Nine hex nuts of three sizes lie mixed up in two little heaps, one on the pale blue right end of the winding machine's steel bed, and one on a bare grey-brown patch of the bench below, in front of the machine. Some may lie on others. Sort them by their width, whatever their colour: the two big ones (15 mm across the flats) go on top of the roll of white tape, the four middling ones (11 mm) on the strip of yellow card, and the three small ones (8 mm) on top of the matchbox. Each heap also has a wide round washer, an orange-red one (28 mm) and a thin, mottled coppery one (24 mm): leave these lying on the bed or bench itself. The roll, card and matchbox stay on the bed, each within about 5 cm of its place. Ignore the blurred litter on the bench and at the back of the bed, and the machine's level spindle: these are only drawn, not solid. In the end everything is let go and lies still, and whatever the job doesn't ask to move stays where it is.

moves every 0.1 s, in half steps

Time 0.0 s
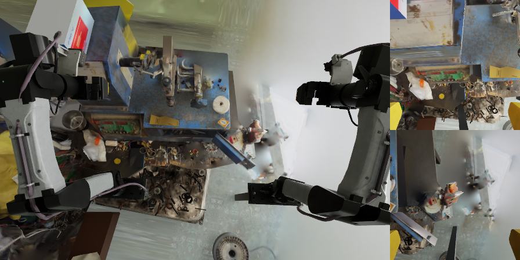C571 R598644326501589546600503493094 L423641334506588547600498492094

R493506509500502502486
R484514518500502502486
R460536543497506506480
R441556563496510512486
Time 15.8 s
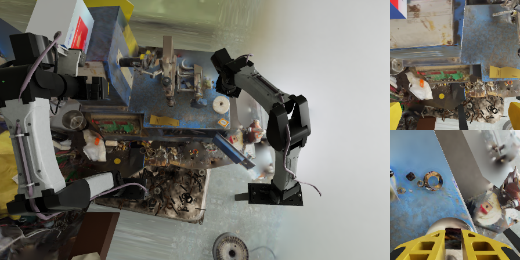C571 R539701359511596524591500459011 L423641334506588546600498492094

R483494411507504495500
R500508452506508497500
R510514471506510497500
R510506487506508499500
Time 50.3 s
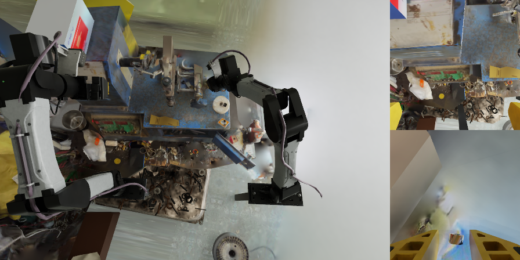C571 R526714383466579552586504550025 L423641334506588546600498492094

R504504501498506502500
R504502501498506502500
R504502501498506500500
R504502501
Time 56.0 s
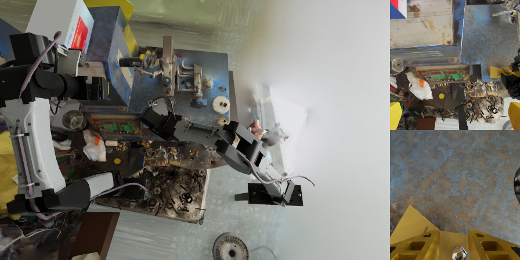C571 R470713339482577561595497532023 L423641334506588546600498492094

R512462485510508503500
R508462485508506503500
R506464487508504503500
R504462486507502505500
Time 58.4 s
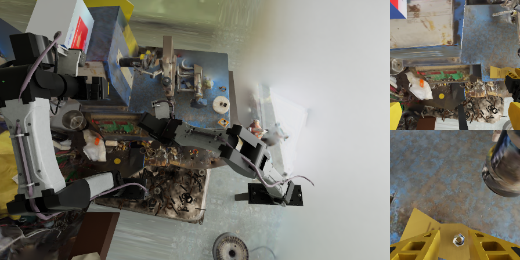C571 R471708337485573567598503518023 L423641334506588546600498492094

R507550495495502491500
R505546495497500492500
R502542496497500492500
R505544495497500492500
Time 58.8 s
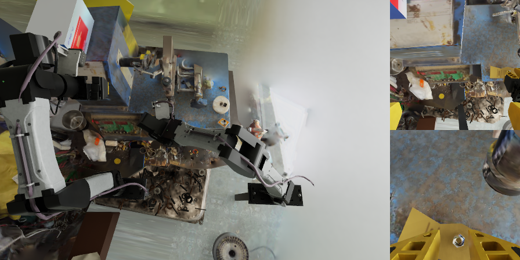C571 R471708337485573567598504518023 L423641334506588546600498492094

R505544495495500489500
R505542495495500491500
R505542495497500492500
R502532496497500494500
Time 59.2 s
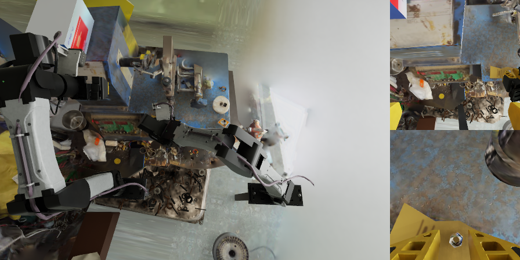C571 R471713337487574566598501518023 L423641334506588546600498492094

R502516498
hold
hold
hold
R500498502500500500495
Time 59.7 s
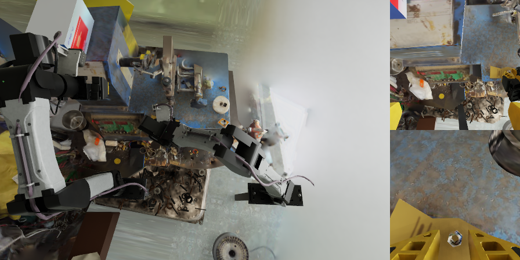C571 R472714336488574566598500518022 L423641334506588546600498492094

R500498500500500500495
R498496502500500500491
R498496502500500500491
R498496502502500500493
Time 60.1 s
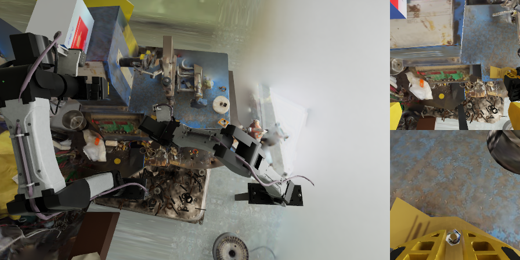C571 R472714336489575565598499518011 L423641334506588546600498492094

R496496501
R496496501
R496496501
R496496501
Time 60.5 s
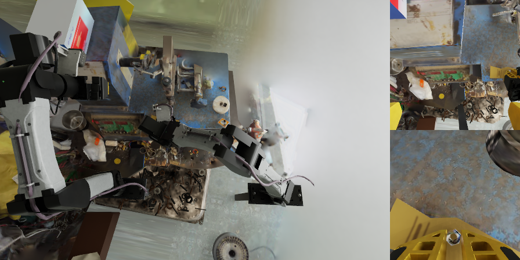C571 R472714336489575566598499517010 L423641334506588546600498492094

R496498501
hold
R496490499500500502495
R496480499501500504495
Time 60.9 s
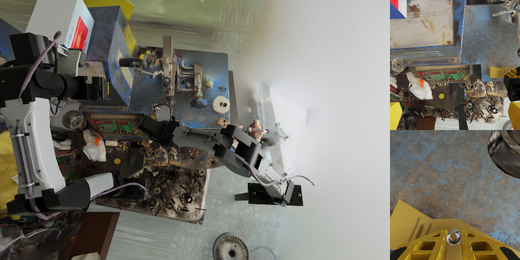C571 R472714336489574566598500517010 L423641334506588546600498492094

R498464500501500506495
R500450500503500506506
R494432497505500505500
R487412492509502505500
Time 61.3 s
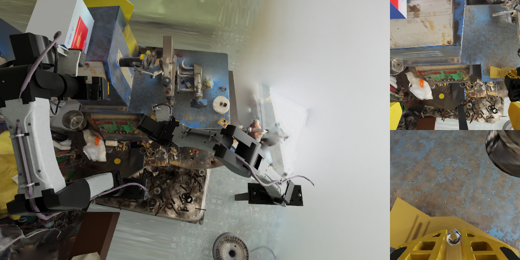C571 R472713336490575566598497518010 L423641334506588546600498492094

R463410491513504506500
R447422491518508504500
R441450506509510505500
R449498518496510501500
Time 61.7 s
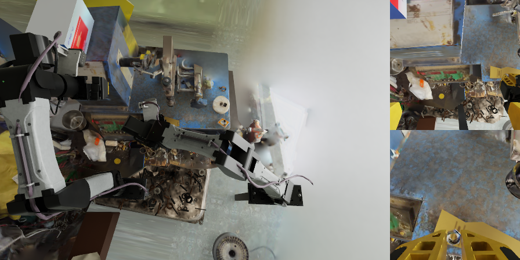C571 R462700334490570570599498516010 L423641334506588546600498492094

R471540524488510498500
R479550522488508502500
R488546513489504505500
R496542512492502503500
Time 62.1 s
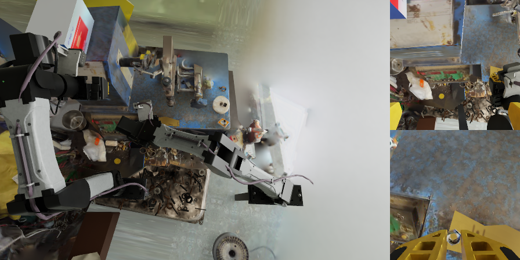C571 R457708336492573568599497514010 L423641334506588546600498492094

R503532510494502503500
R505526511494502503500
R509522511494502501500
R511524509494502499500
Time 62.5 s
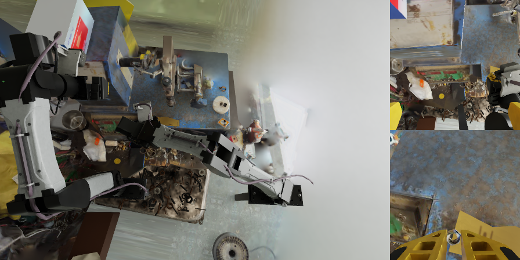C571 R456710336491573568599499514010 L423641334506588546600498492094

R513524510494502499500
R513522510494502499500
R515520508494502499500
R517520508492502497500
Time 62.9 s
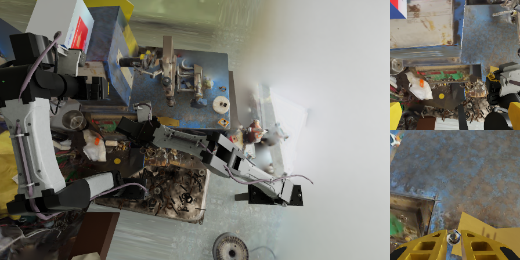C571 R455710336490573568599500514010 L423641334506588546600498492094

R517522508492502497500
R517520506494502497500
R514518502495502495500
R506510499
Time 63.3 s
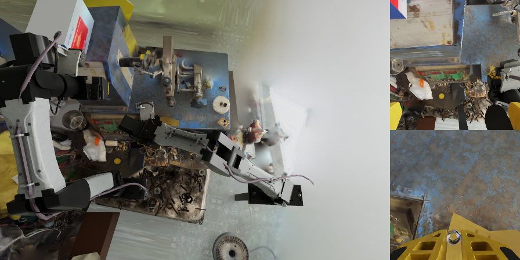C571 R458713337492575566599498513010 L423641334506588546600498492094

hold
R496494501
R496494501
R496494501
R496494501
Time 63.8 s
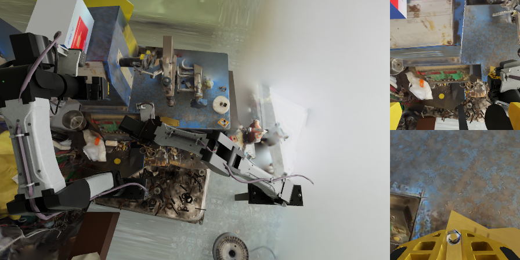C571 R458713337493575565599498513010 L423641334506588546600498492094

R496494501
R496492501
R498494502
R498496500
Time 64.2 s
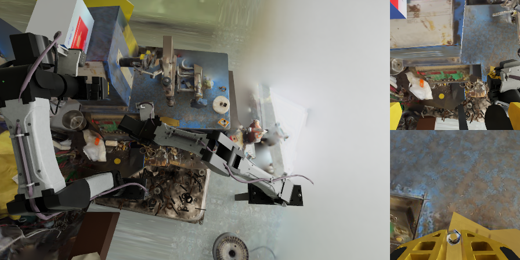C571 R457713337492575566599499513010 L423641334506588546600498492094

hold
hold
R502504500500500500490
R504508502
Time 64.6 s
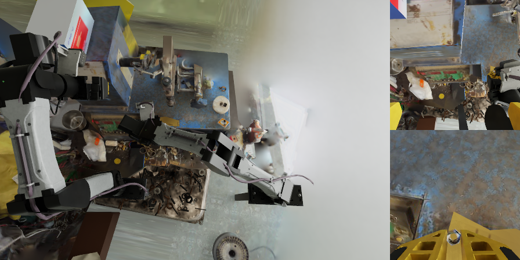C571 R457713337492575566599499513010 L423641334506588546600498492094

R506510503
R506512501
R510516499
R512516500
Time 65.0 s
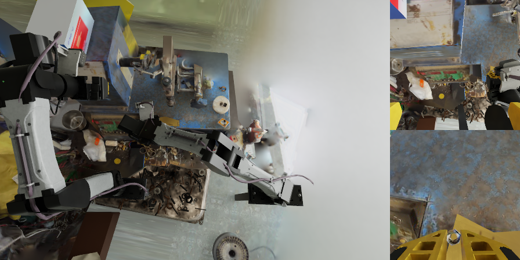C571 R457712337491574566599500513010 L423641334506588546600498492094

R512516500499500496514
R512514500499500496508
R510514499499500496505
R510510499
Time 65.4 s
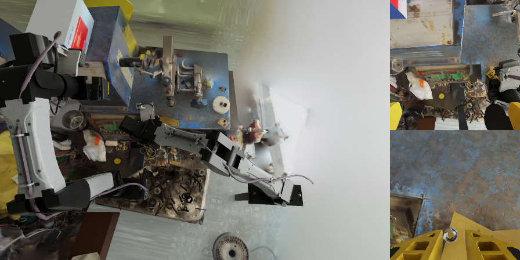C571 R457714337492575566599499513018 L423641334506588546600498492094

R506504501
hold
R500494502
R500494502
R500494502
R498484502
R498476502502500502500
R496458501503500504500
R496442499503500506500
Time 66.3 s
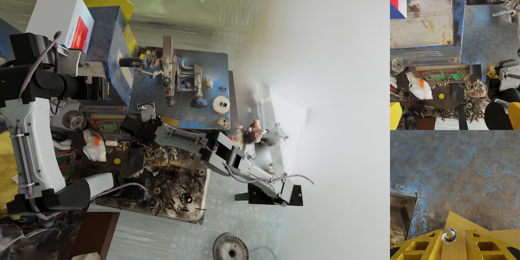C571 R458715337493575565599498513018 L423641334506588546600498492094

R504426497505500507500
R509410495507498509500
R532400484513496512500
R551398476519494512500
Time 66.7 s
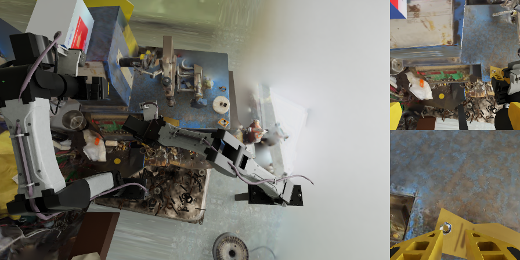C571 R462709335490574567599501513018 L423641334506588546600498492094

R581406464523492507500
R598414458526490503500
R616426456528486502500
R627432456530484502500
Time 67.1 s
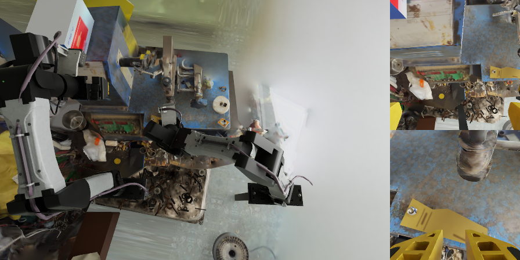C571 R480699330483565574598506518018 L423641334506588546600498492094

R642442464528478502500
R651450471524474501500
R658464496516468502500
R654478514510462503500
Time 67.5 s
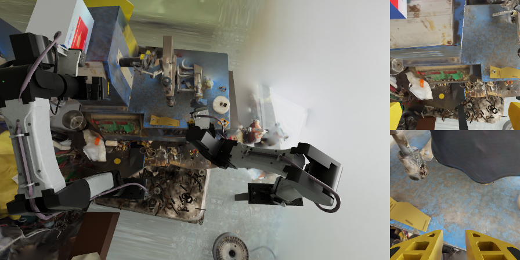C571 R508692328472553580596510527018 L423641334506588546600498492094

R630492537498454500500
R603502546490446499500
R570504569480434497500
R548506581474426497500
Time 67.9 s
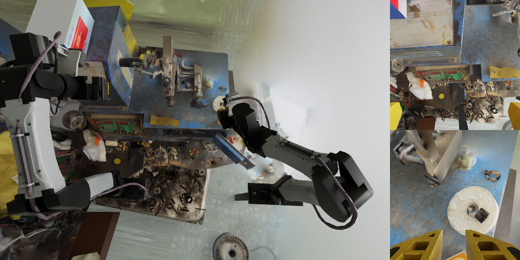C571 R535695340466562570593510536018 L423641334506588546600498492094

R510498594471420492500
R480488606475416491500
R460486606482416484500
R458490604489422476500
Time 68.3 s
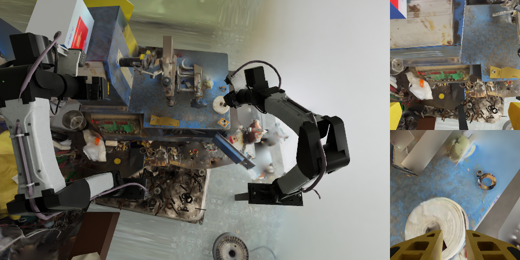C571 R539700357457582537578514560018 L423641334506588546600498492094

R457498597496428469500
R459508596500434466500
R465516582504446466500
R471526571508456469500
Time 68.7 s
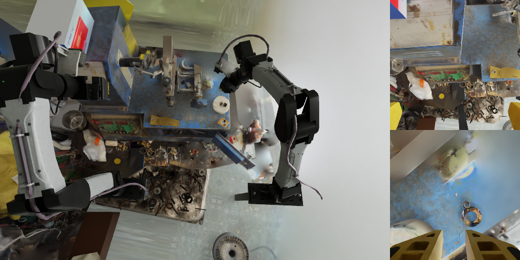C571 R536704371465592519561507579018 L423641334506588546600498492094

R472528545509466475500
R472528531508472483500
R476520517505480489500
R478516511503486492500
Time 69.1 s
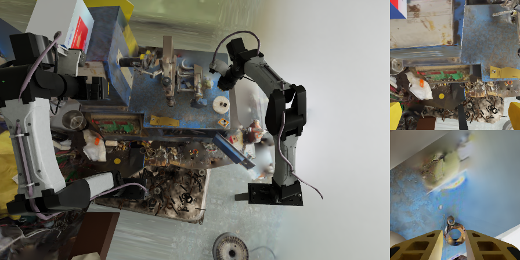C571 R536709375472594517552500585018 L423641334506588546600498492094

R479510505502490496500
R477506503502492498500
R475504503502492500500
R473502503502492502500
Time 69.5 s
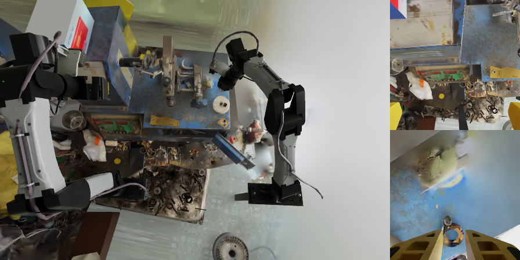C571 R536710376473595517552499586018 L423641334506588546600498492094

R474502501502492502500
R474502501502492502500
R474502501502494502500
R477500503
R486498502
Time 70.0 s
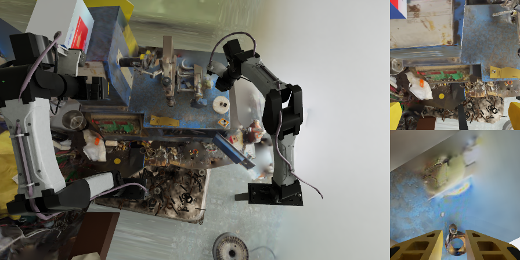C571 R533711375473595517549499587018 L423641334506588546600498492094

R494496503
R498496502
R498498502
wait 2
R498510502498498502500
R498520502496496503500
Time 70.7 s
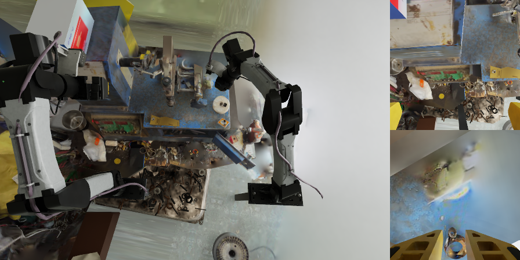C571 R533711376472594517549499587018 L423641334506588546600498492094

R500524502
R502524498
R506516501
R506510501
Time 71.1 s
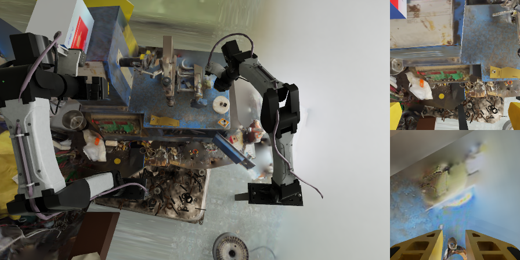C571 R532714377471594516547500588018 L423641334506588546600498492094

R508512497
R509512495
R509514493
R509514493494502497500
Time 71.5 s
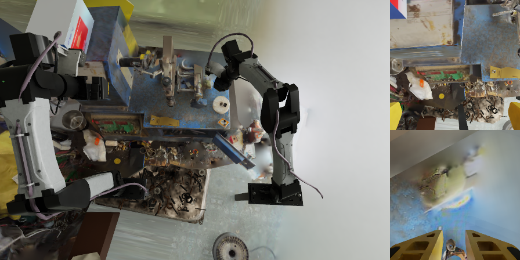C571 R531714377470594517547499588018 L423641334506588546600498492094

R509514493494502497500
R509512493494502497500
R509508493
R508504497
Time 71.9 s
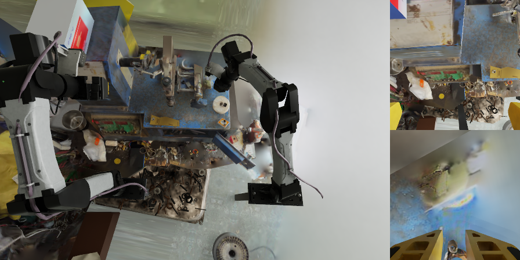C571 R532715376471594515547500588018 L423641334506588546600498492094

R506502497
R504502499
R504502499
hold
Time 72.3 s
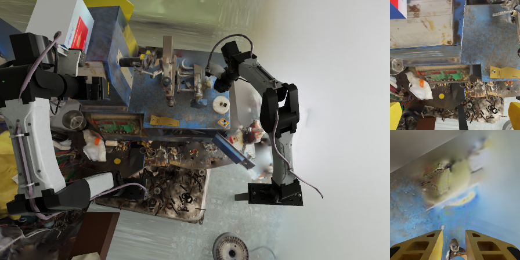C571 R532715376471595514547501588018 L423641334506588546600498492094

hold
R502502500
R502504500
R502504500
R500506500
R502504500
hold
R502502500500500500495
R500502500500500500495
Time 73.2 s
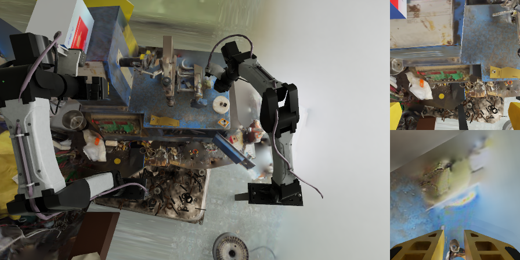C571 R532715376471595514547501588015 L423641334506588546600498492094

R500502500500500500493
R500502500500500500494
hold
hold
